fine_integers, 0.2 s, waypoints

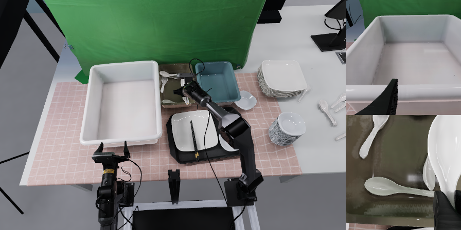R 480 -49 154, 54 5 -84, 5 -100 -3, 14. L 181 303 184, 98 3 -19, 3 -100 -3, 100. Camera -159 36 1055, 48 -1 -87, -4 -100 -1
47995,-4921,15443,-29715,-609,-8703,1350,18071,30337,18358,-23926,-32,-19711,9980

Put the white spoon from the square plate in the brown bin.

51761,-3449,14874,-29296,-1705,-9079,0,18072,30335,18363,-23926,-34,-19713,9980
